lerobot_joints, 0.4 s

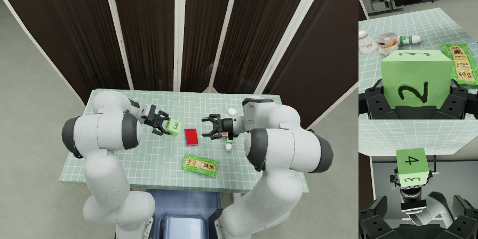R joints 18 7 -27 -142 78 95 -13, 435 -81 222, 1 97 -24, -100 1 1, 85. L joints 5 13 1 -133 -65 106 108, 459 95 167, -10 -89 -45, -98 17 -11, 66. Camera -126 46 1135, 55 0 -83, 4 -100 2
{"right_j1.pos": 18.3, "right_j2.pos": 7.3, "right_j3.pos": -27.4, "right_j4.pos": -141.6, "right_j5.pos": 77.6, "right_j6.pos": 94.9, "right_j7.pos": -13.2, "right_grip.pos": 100, "left_j1.pos": 4.9, "left_j2.pos": 13.3, "left_j3.pos": 0.6, "left_j4.pos": -133.1, "left_j5.pos": -65.1, "left_j6.pos": 105.8, "left_j7.pos": 108.0, "left_grip.pos": 77}

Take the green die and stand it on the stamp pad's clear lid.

{"right_j1.pos": 15.1, "right_j2.pos": 25.6, "right_j3.pos": -23.3, "right_j4.pos": -132.1, "right_j5.pos": 88.6, "right_j6.pos": 78.6, "right_j7.pos": -21.7, "right_grip.pos": 100, "left_j1.pos": 9.2, "left_j2.pos": 23.0, "left_j3.pos": -2.2, "left_j4.pos": -132.1, "left_j5.pos": -81.8, "left_j6.pos": 88.9, "left_j7.pos": 110.8, "left_grip.pos": 30}
